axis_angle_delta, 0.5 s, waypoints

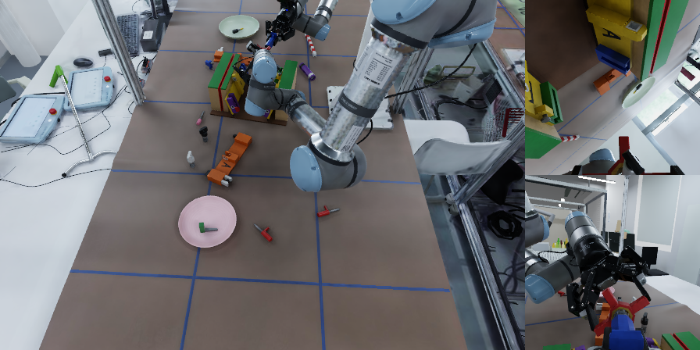R 390 -92 270, 40 90 -15, 92 -40 4, 26. L 423 -23 254, 6 -90 -42, 77 -23 59, 83. Camera 377 1112 1026, 3 -58 -82, -100 -4 0

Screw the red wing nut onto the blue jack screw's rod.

right position: 0.2 0.4 -0.1; rotation: 0.36 0.91 -0.20 2.4; gripper: 0.0
left position: 0.0 0.0 0.0; gripper: 4.4
